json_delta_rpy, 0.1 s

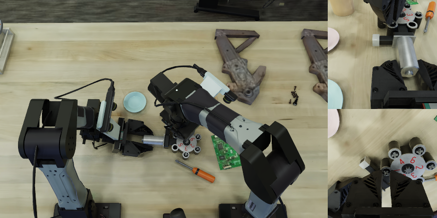R 246 -22 46, 0 0 -100, -70 -72 0, 11. L 229 65 14, -8 -95 -30, -100 8 1, 29. Camera -14 7 893, 38 1 -93, 1 -100 -1

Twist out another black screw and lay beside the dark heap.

{"right": {"position": {"x": 0.7, "y": -0.2, "z": 0.6}, "rotation": {"roll": 0.2, "pitch": -0.1, "yaw": 11.0}, "grip": 0.00}, "left": {"grip": 0.00}}
